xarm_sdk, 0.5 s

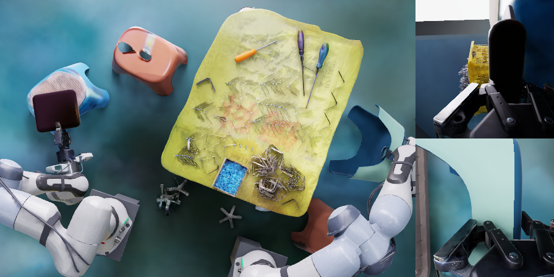R 605 -721 -140, 22 15 -96, -3 -99 -16, 46. L 251 673 -187, 86 51 -2, -2 0 -100, 38. Camera 410 51 1592, 0 0 -100, 33 -94 0
right.set_servo_cartesian([605.2, -720.6, -139.8, -170.3, -12.1, -3.9])
right.set_gripper_position(449)
left.set_servo_cartesian([251.1, 672.5, -186.8, -90.9, 0.5, -59.3])
left.set_gripper_position(367)

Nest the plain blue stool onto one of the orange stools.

right.set_servo_cartesian([605.4, -720.4, -139.8, -170.4, -12.1, -3.8])
right.set_gripper_position(56)
left.set_servo_cartesian([254.9, 671.4, -187.4, -90.1, -0.1, -59.6])
left.set_gripper_position(0)
